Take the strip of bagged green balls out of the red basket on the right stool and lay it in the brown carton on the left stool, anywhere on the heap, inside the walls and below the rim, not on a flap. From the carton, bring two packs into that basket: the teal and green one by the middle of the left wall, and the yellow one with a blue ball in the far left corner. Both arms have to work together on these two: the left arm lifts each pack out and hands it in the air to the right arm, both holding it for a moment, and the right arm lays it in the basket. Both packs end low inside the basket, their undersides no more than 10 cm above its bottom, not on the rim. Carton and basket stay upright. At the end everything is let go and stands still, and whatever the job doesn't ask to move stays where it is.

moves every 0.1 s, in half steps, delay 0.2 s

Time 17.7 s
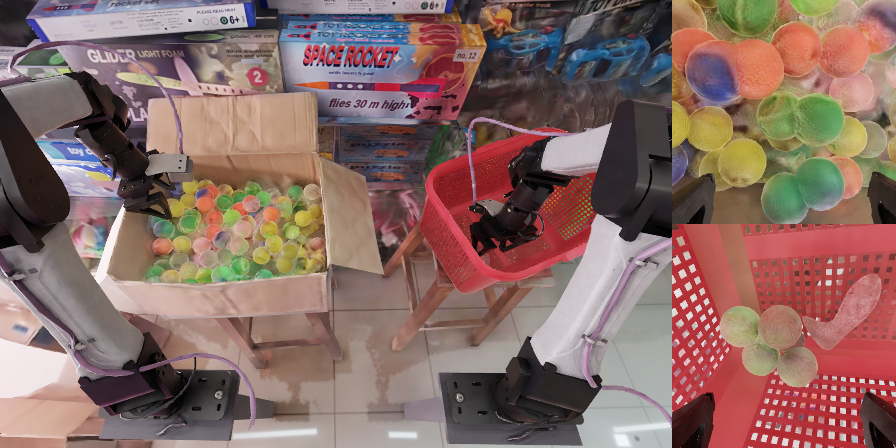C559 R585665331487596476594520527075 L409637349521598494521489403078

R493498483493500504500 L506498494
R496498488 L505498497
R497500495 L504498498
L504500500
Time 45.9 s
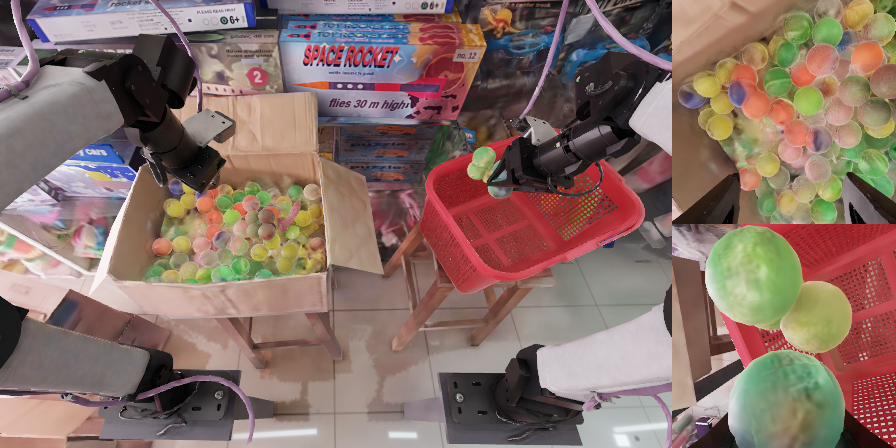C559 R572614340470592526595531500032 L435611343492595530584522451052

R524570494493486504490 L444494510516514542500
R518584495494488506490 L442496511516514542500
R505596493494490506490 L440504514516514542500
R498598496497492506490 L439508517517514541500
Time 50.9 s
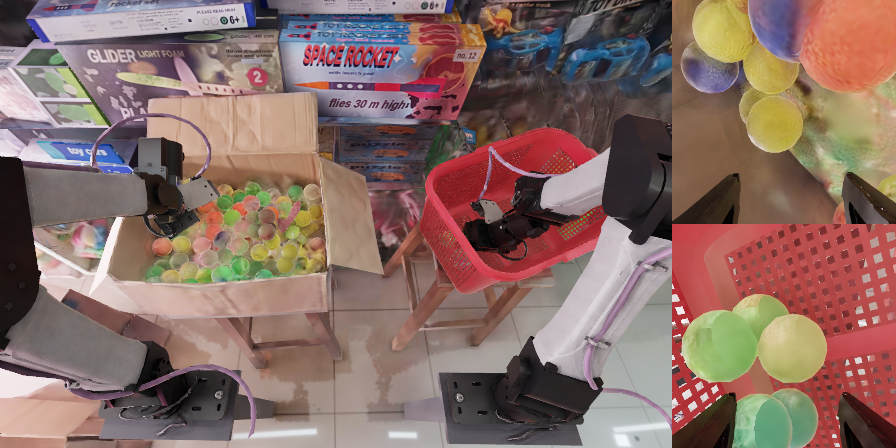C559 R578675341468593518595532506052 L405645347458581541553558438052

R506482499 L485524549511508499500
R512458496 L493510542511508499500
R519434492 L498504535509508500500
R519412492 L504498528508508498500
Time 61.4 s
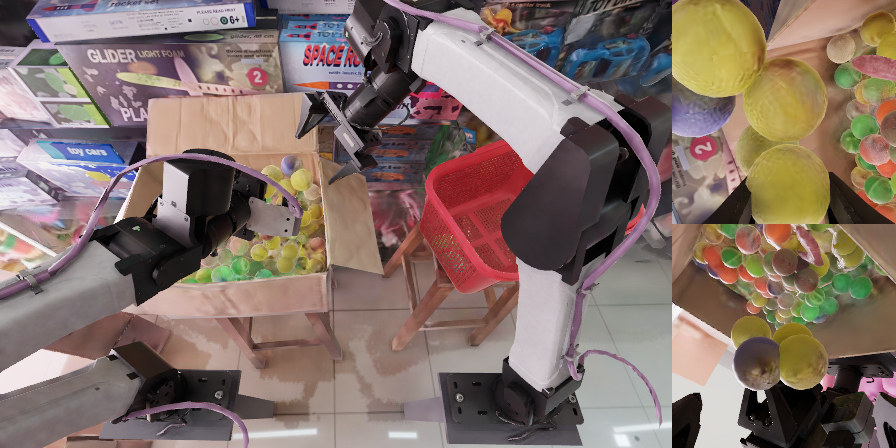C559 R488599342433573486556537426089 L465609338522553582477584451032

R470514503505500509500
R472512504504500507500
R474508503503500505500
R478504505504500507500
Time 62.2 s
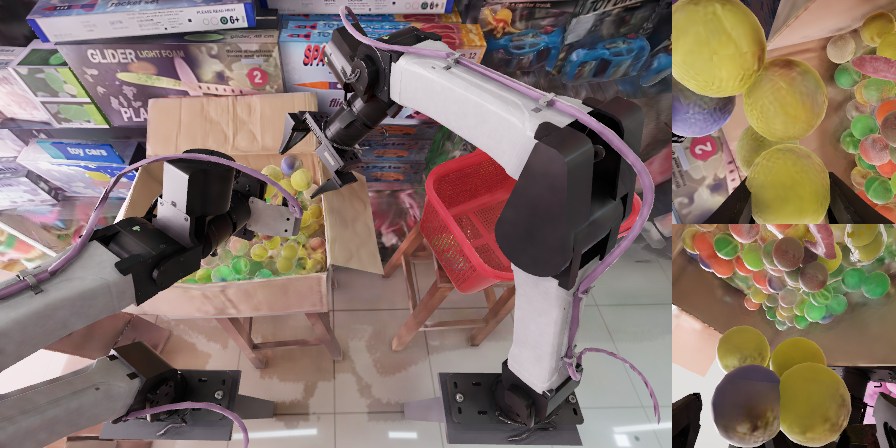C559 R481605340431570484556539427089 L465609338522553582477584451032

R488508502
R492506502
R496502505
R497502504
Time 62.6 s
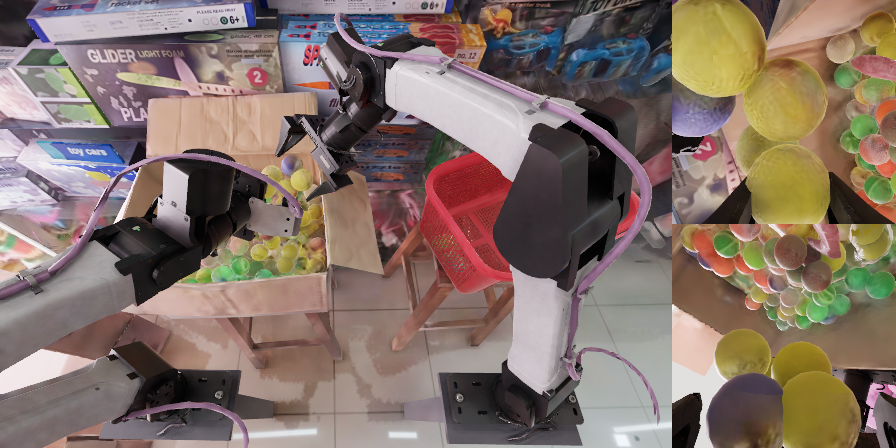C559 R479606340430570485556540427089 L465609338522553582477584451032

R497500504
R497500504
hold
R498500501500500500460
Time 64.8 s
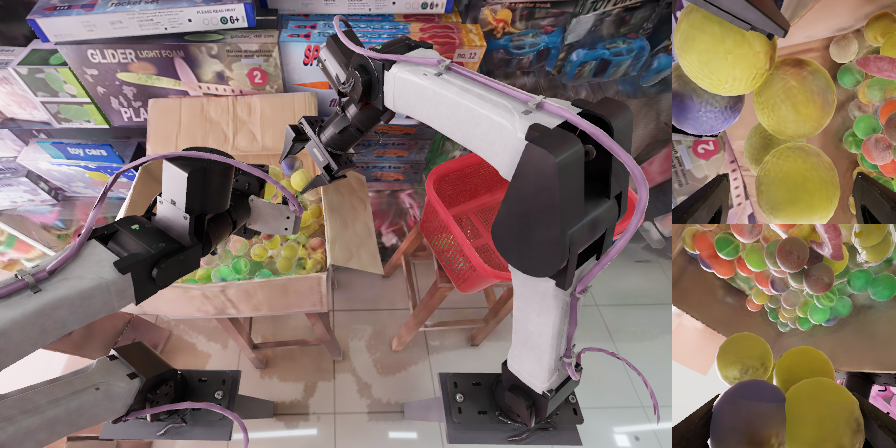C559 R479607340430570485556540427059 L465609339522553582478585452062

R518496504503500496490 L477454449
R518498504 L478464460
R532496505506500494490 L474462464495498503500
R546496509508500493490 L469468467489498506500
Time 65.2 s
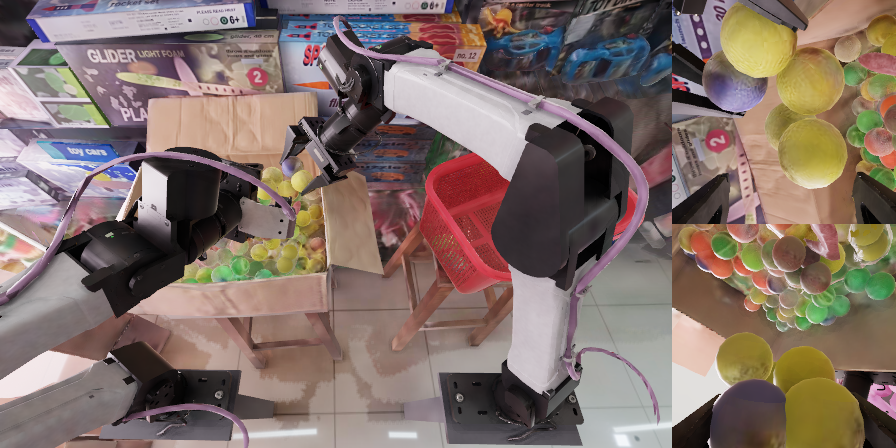C559 R479607340430570484556539427059 L464602334525550583479586454062

R559496513510500493490 L462454464489498506500
R580496514512500489490 L463446465493500504500
R596494509513498486490 L463454470491500505500
R602490504515498485490 L469470471489502508500
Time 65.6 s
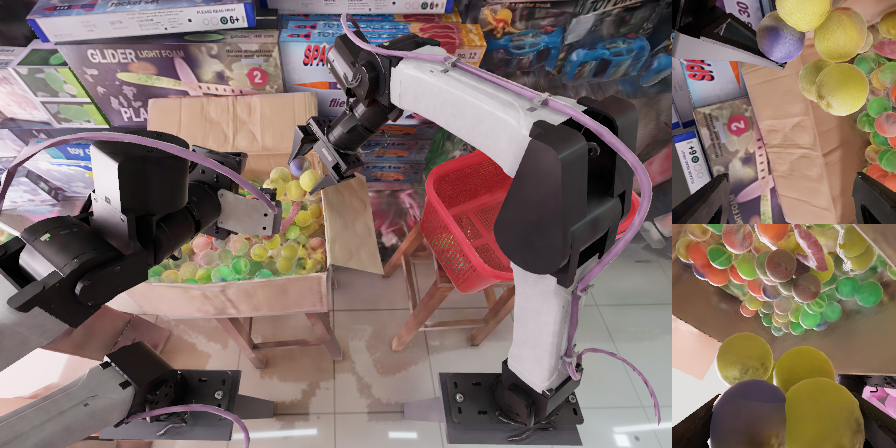C559 R484608341432572484557538427059 L460591330524549584480587455062

R606488502515496485490 L481494478487504509500
R606488499514496483490 L490510482489504508500
R604492498514494483490 L495522487489504506500
R606494497513494482490 L497520490493504504500
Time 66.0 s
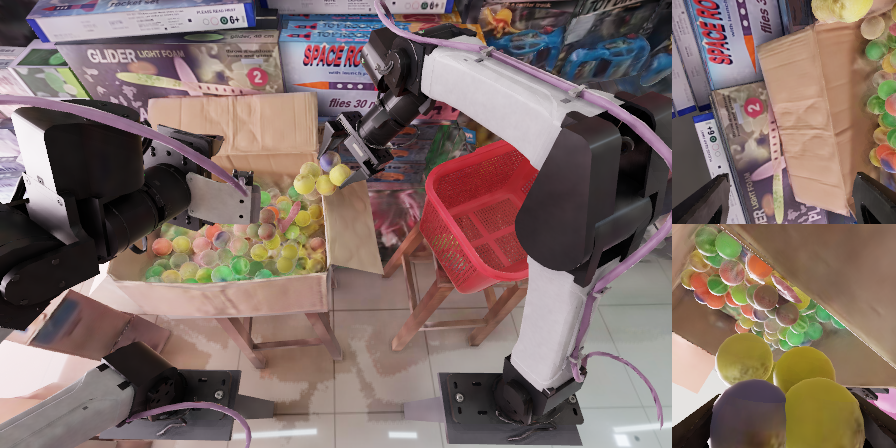C559 R497608344436576488558538428059 L456582328523549584480587454062

R607496497512494480490 L499514494495504503500
R605494496512494480490 L497512495
R605494493512494480490 L498512496
R605494493513494482490 L498508496
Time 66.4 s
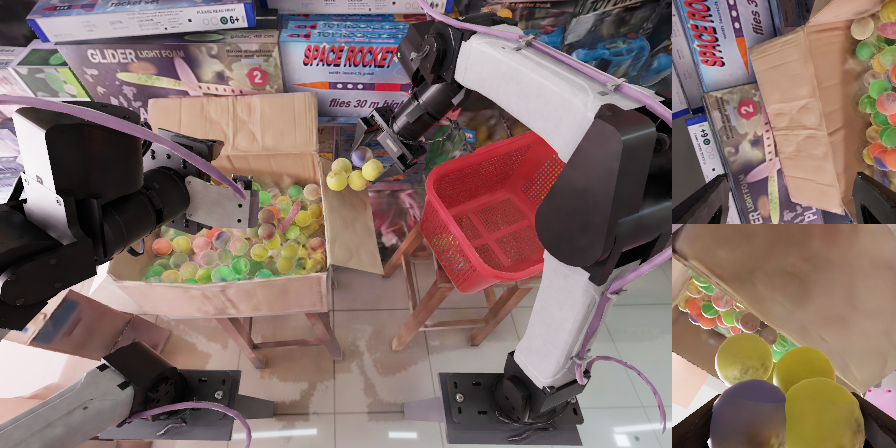C559 R512608347442581492561537430059 L456584327523552582479585452062

R603494492511492483490 L501506497
R604494491510492481490 L499506498
R604494491510492481490 L500506500
R601492493512492480490 L500506500
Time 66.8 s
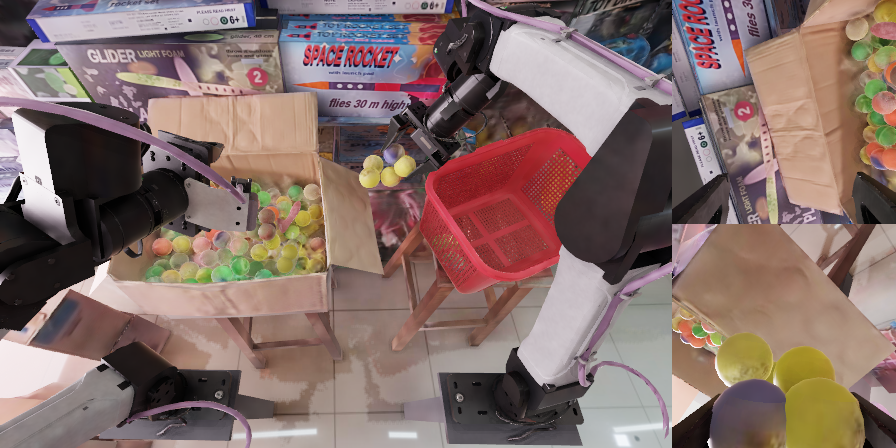C559 R528609349448586495564535432059 L456584326524553582478585452062

R602490495512494480490 L500506500
R602486495512492480490 L500504500
R602484495512492480490
R603484497514492479490
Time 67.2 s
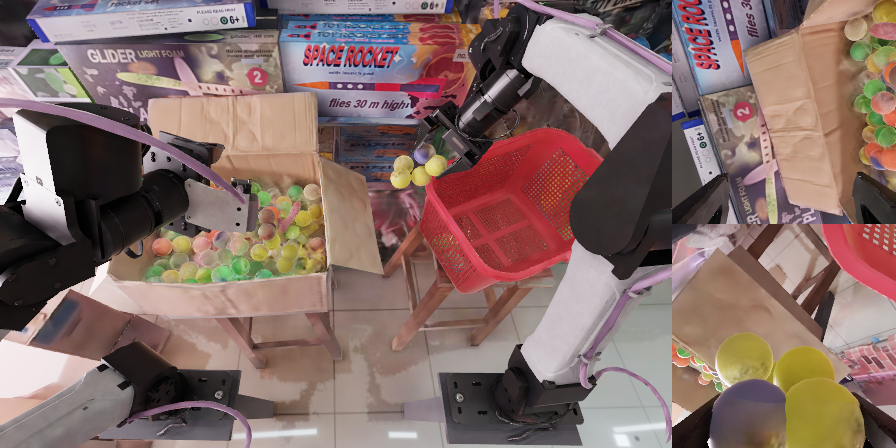C559 R541610350454589497567532433059 L456584326524553581478585451062

R601486498514492479490
R598488497512492480490
R599486499512494480490
R602488499512494480490
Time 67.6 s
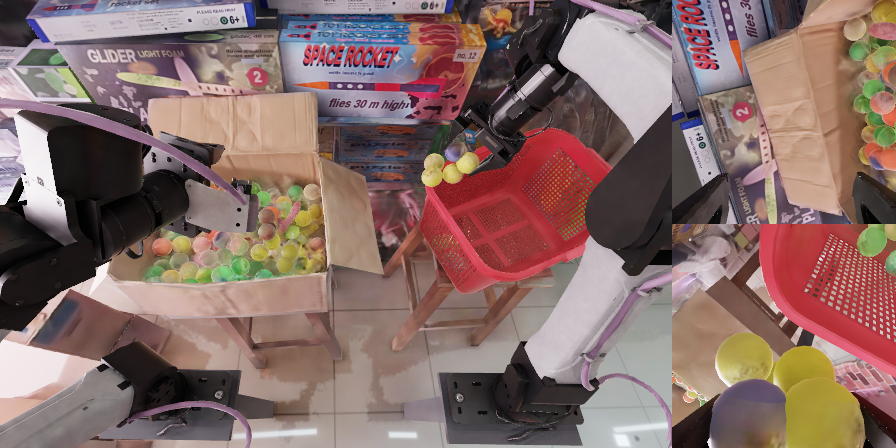C559 R556610352461592501570530435059 L456585326524553581477584451062

R599492499512494480490
R599496499509492479490
R600498500509492479490
R597498502507492480490
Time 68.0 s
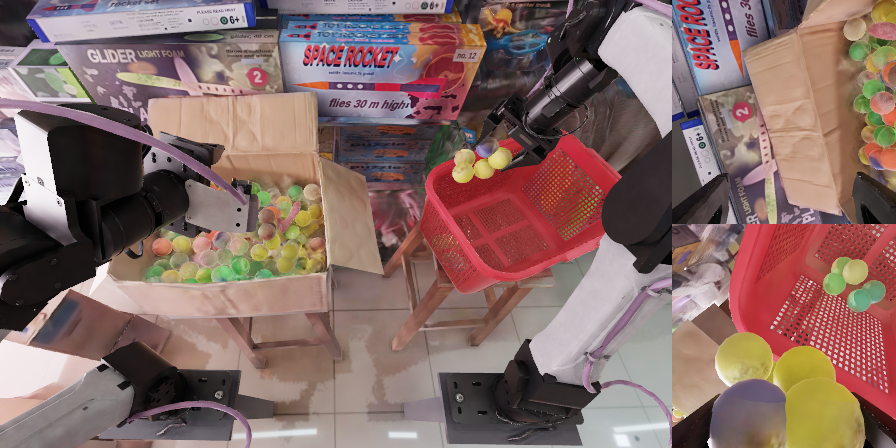C559 R572609353469595508572529437059 L456585326524553581477584451062

R598512501503494480490
R598522501499494482490
R594526501499494482490
R591538501499494485490
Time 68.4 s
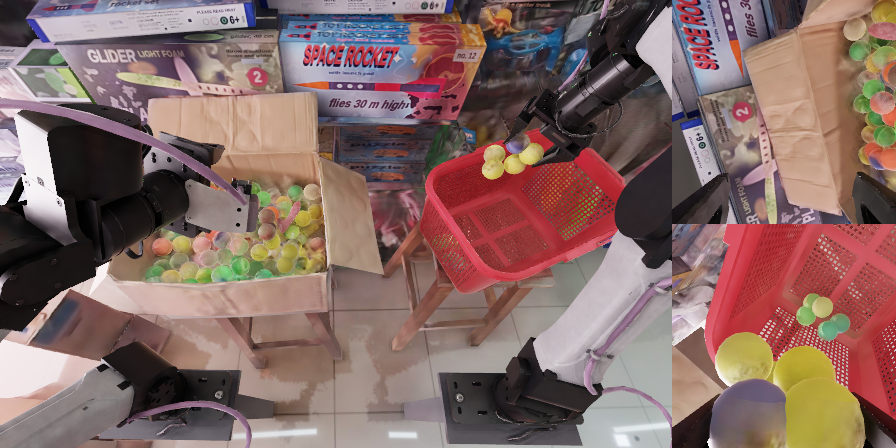C559 R585609355476596512574526439059 L456585326524553581477584451062

R585548502497492486490
R579552503498494488490
R567566502496494488490
R556574502495494491490
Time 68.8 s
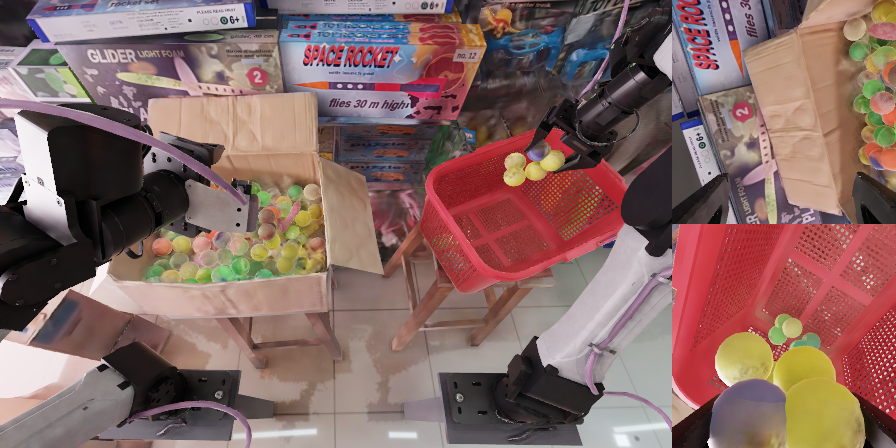C559 R598616355480598509576521439059 L456585326524553581477584451062

R546582498492494493490
R533594494487496498490
R525598491486496499490
R519596490487498500490
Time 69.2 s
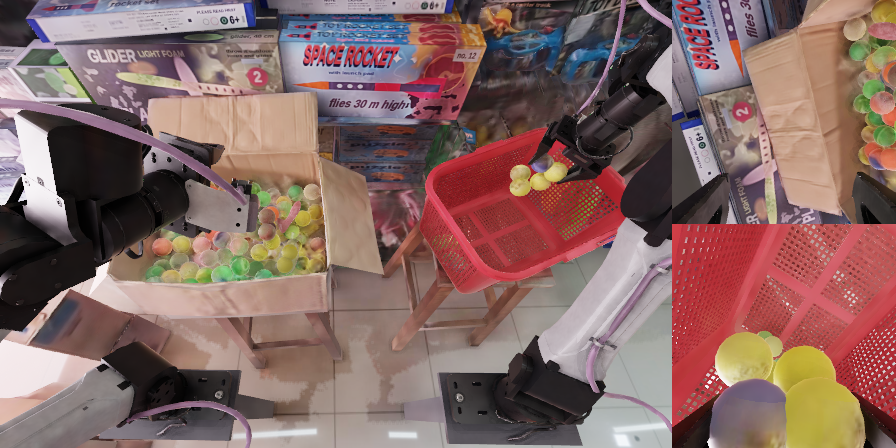C559 R604625356482598507577519440059 L456585326524553581478584451062

R514596488487498500490
R511598487485498501490
R509596486485498501490
R508598485486498503490
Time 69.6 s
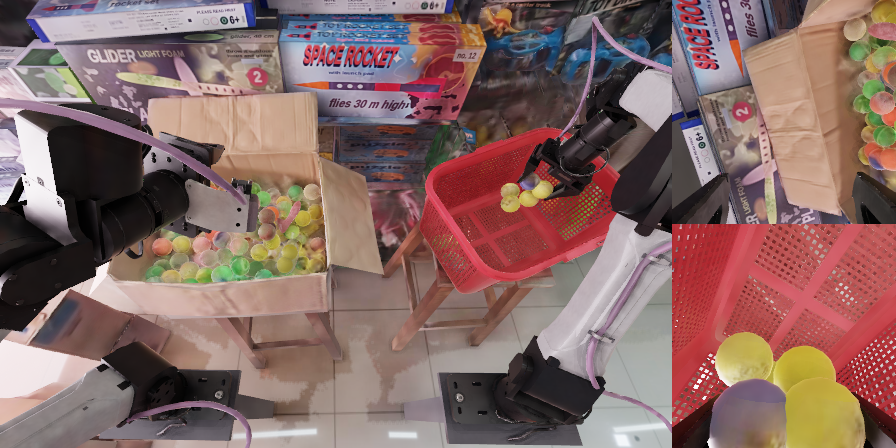C559 R605640356479598500577516439059 L456585326524553581478584451062

R504598482484498504490
R504594482484498504490
R505566484488498502490
R504554486489498501490
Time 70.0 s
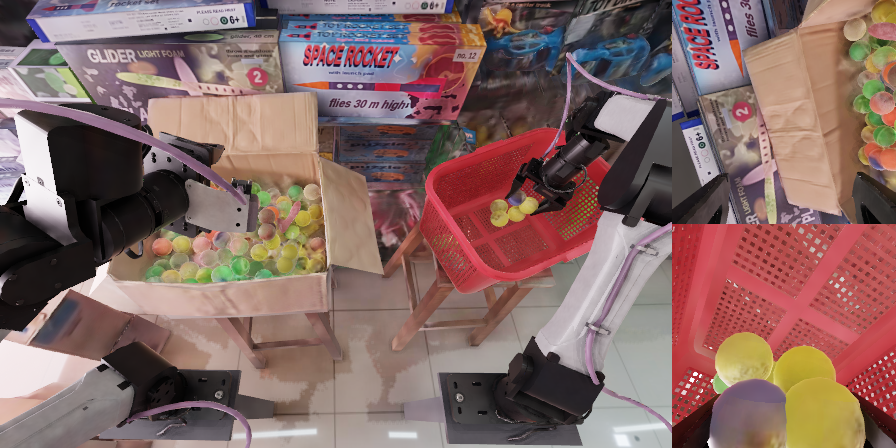C559 R604654355476597493577514438059 L456585326524553581478584451062

R506542490493498499490
R507544492493498499490
R506544490491498500490
R508538489491500500490
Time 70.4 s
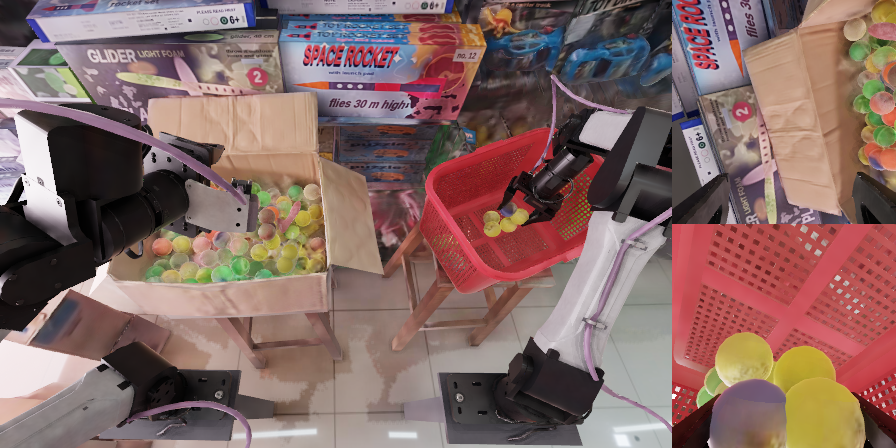C559 R604663354474596489577513437059 L456585326524553581478584451062

R508530489493500499490
R508524489
R508516489
R508516489496500500490
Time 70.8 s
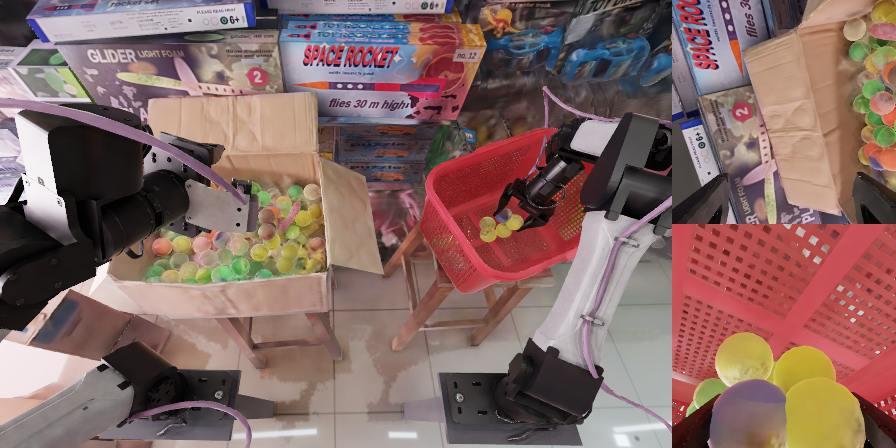C559 R604669354473595486577512437059 L456585326524553581478584451062

R507520487494500501490
R505524488493500499490
R502522487493498499490
R504514486494498501490
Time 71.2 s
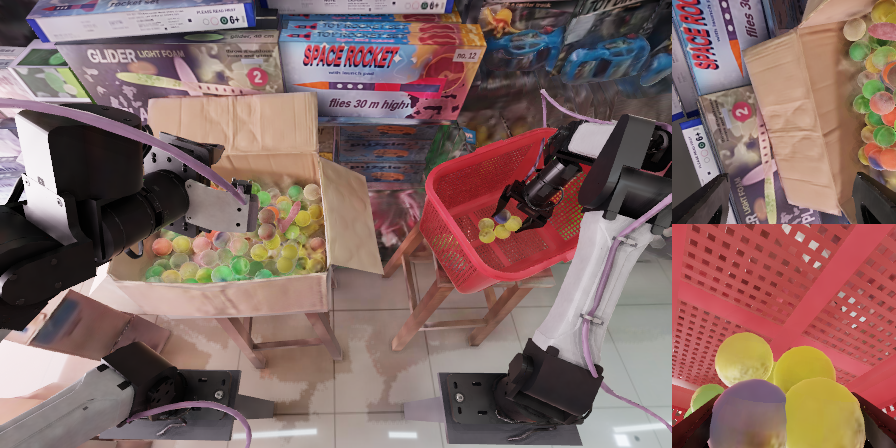C559 R604671354473595486577512437059 L456585326524553581478584451062

R507506487
R505504488
R504504486
R503504485
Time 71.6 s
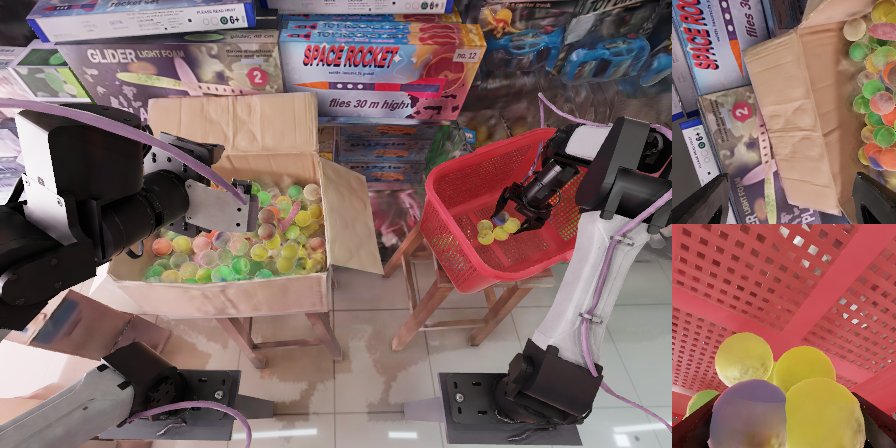C559 R604673354473595485577512437059 L456585326524553581478584451062

R503504485
R500502487
R501502488
R501502490
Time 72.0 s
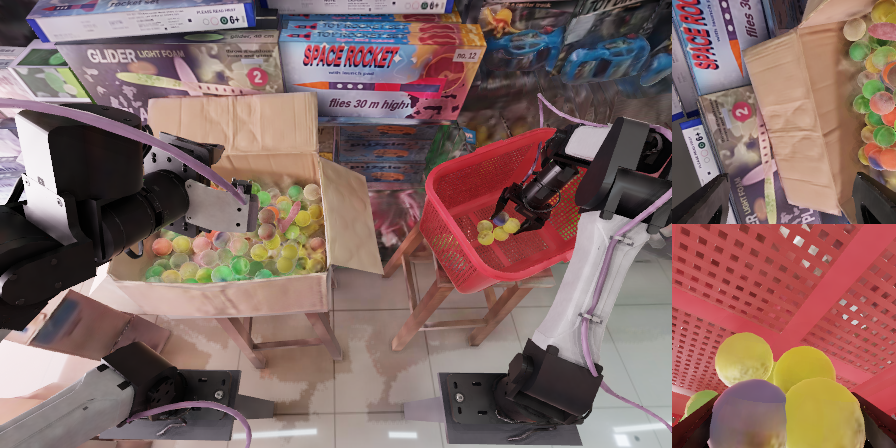C559 R604673354473595485577512437059 L456585326524553581478584451062

R501502493
R500500496
hold
R502498499500502500524
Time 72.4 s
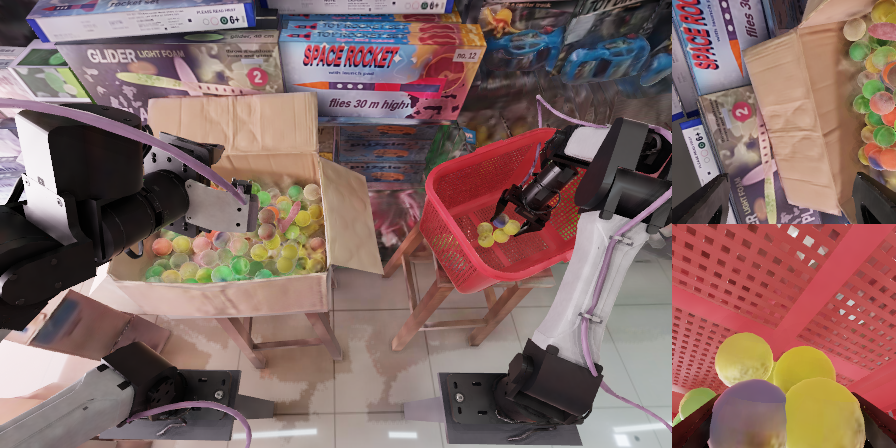C559 R604673353473595483578511438059 L456585326524553581478584451062

R502498499500502500524
R500498500500502500521
hold
R499488503
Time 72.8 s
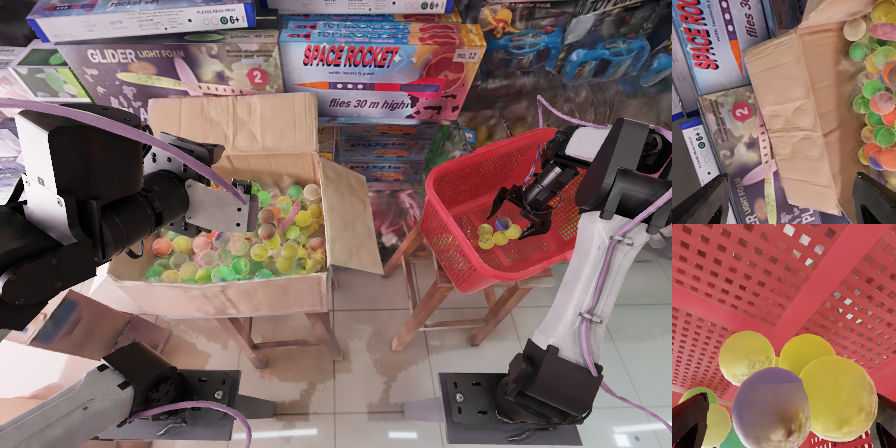C559 R604673352473595483577511437082 L456585326524553581478584451062

R502480504
R507456508
R514432513505500497500
R516404516511500494500
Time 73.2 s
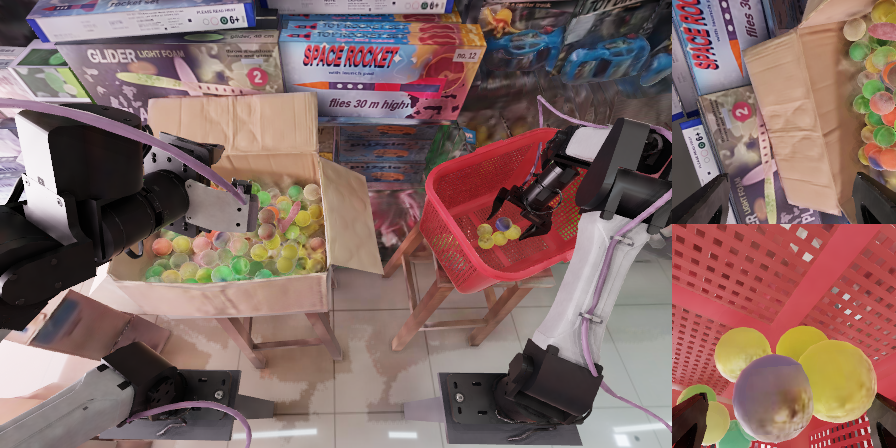C559 R604673352472594482577511437082 L456585326524553581478584451062

R516384512514500492500
R516354516521500489500
R515338519525500487500
R512334514526498486500
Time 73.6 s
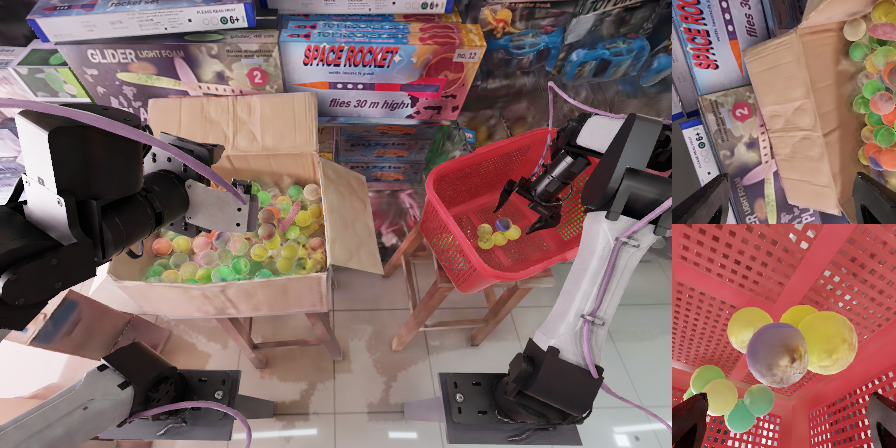C559 R606660353473595485577511437082 L456585326524553581478584451062

R510336510526498486500
R511342508526498488500
R512346509526500488500
R510374506521500489500
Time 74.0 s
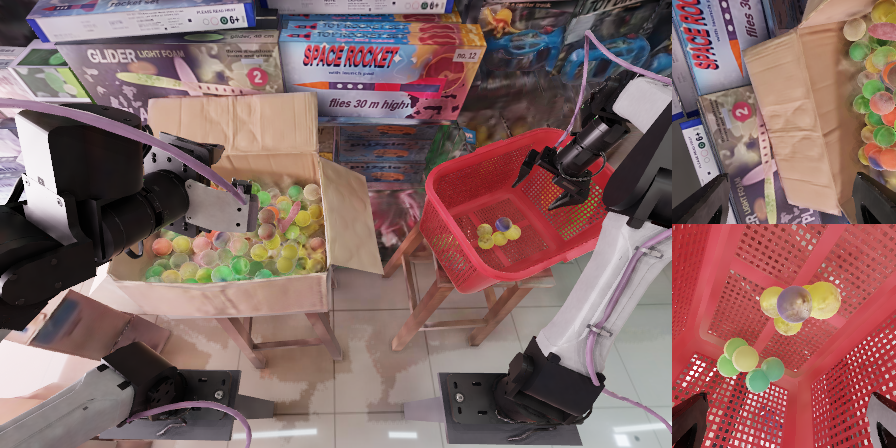C559 R607640355478597495578514438082 L456585326524553581478584451062

R505400502518498490500
R502436499511498494500
R501458502509498495500
R503468505509498495500
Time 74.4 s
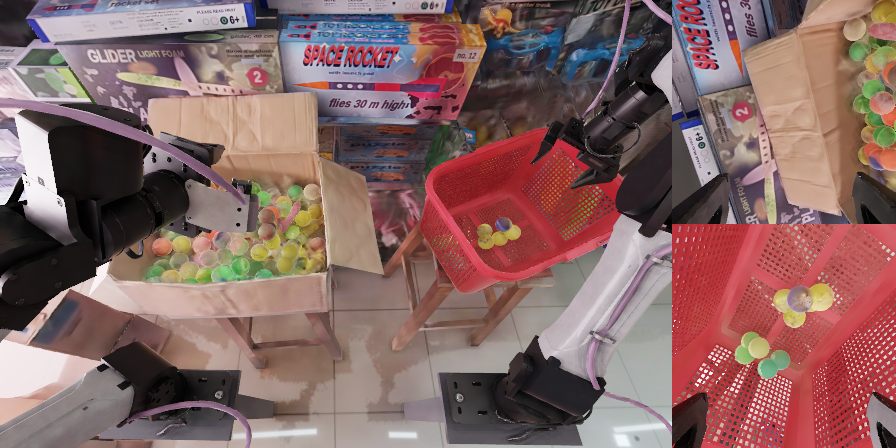C559 R608624356482598502578516439082 L456585326524553581478584451062

R504472507509498495500
R505472509511498494500
R505472509511498494500
R505472509511500494500
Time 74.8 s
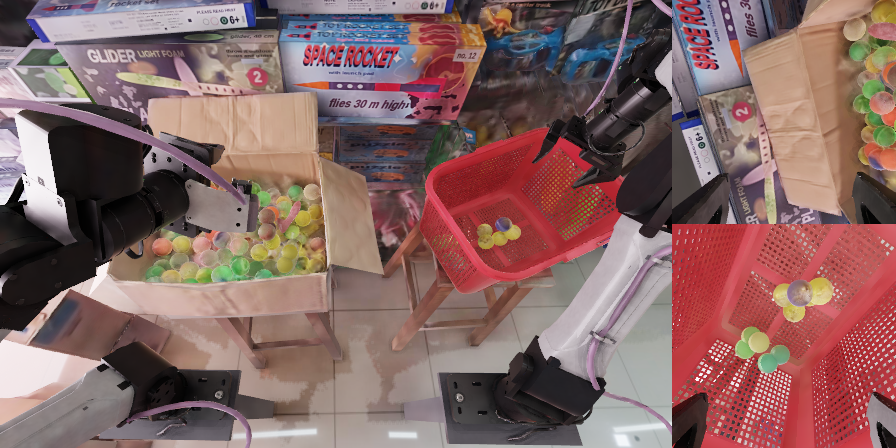C559 R608623355482598502578516439082 L456585326524553581478584451062

R505476509511500494500
R505484509507500496500
R505496509
R503504505
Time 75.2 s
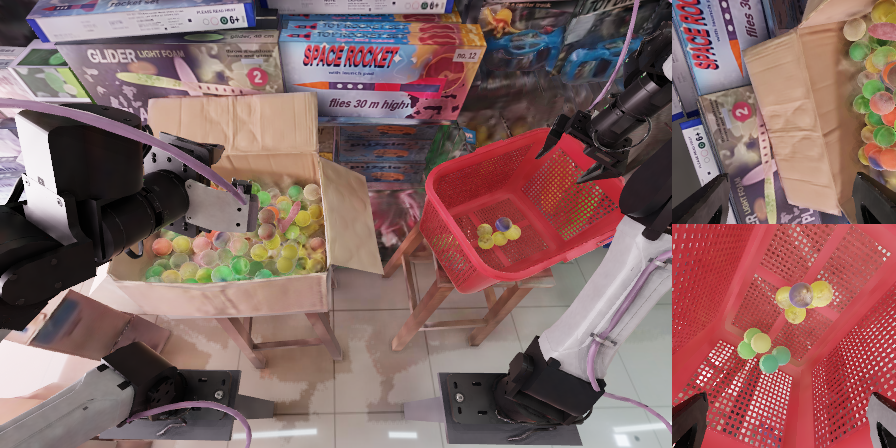C559 R608620355483598505578516440082 L456585326524553581478584451062

R501508502
R500510500
R500510500
R499510498
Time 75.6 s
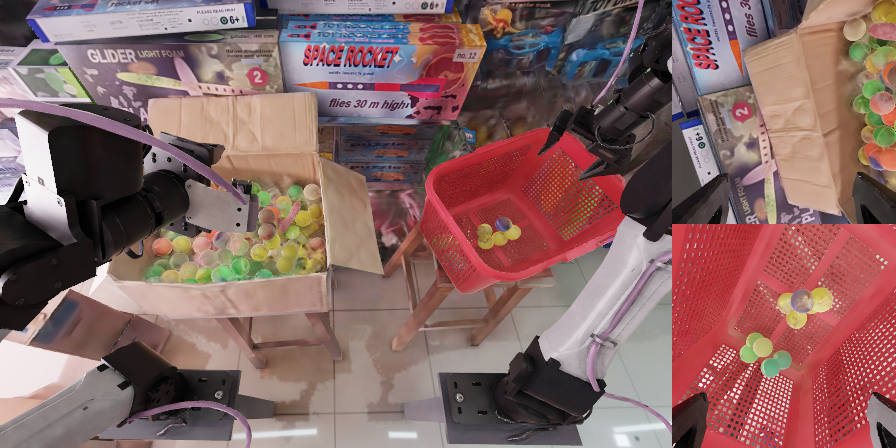C559 R609618356484599507579517441082 L456585326524553581478584451062

R499510498
R499510498
R499510498
R499510498
R499508498
R499508498
R499508498
R499508498
R499504498
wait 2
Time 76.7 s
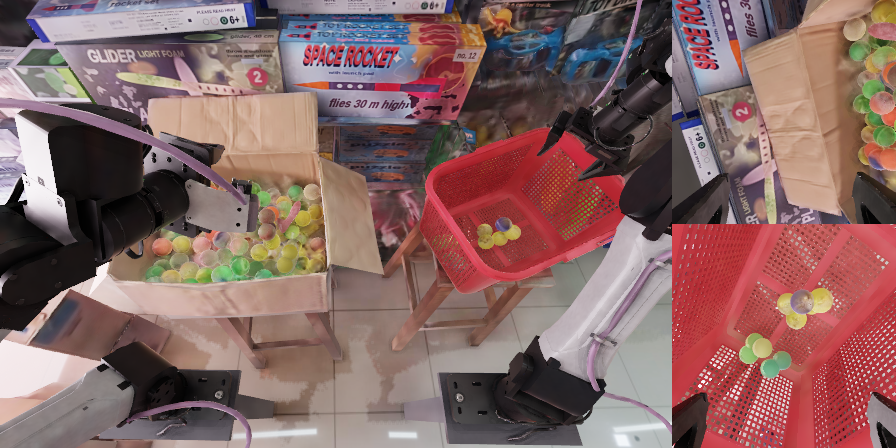C559 R609619356484599506579516440082 L456585326524553581478584451062

hold
hold
hold
hold
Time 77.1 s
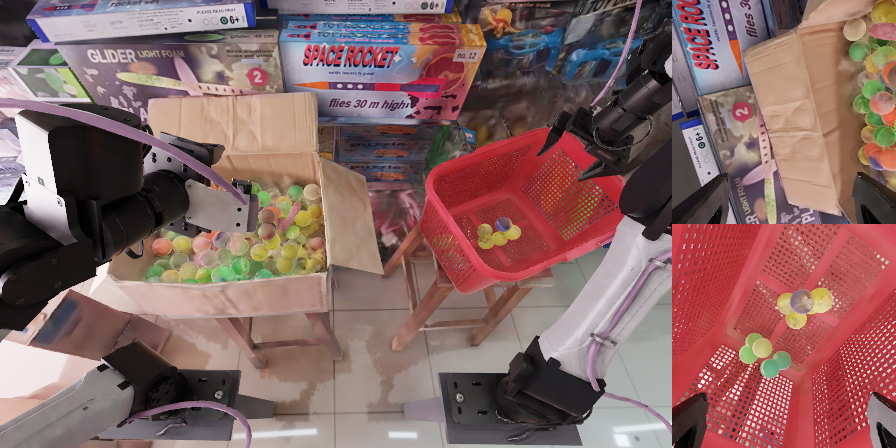C559 R609619356484599506579516440082 L456585326524553581478584451062

done
